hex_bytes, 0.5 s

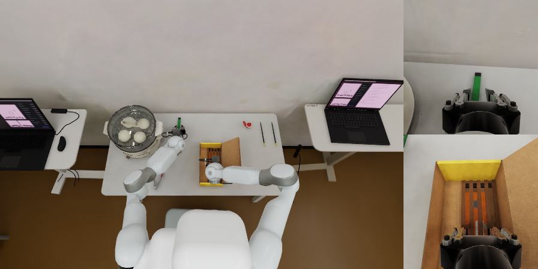R 76 1390 444, 1 91 42, 100 0 -1, 37. L -157 1379 727, -5 61 79, 100 -1 7, 36. Camera 1413, 0 90 43, 100 0 0

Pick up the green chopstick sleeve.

80080080080080080098D8027FD89A80080080097D
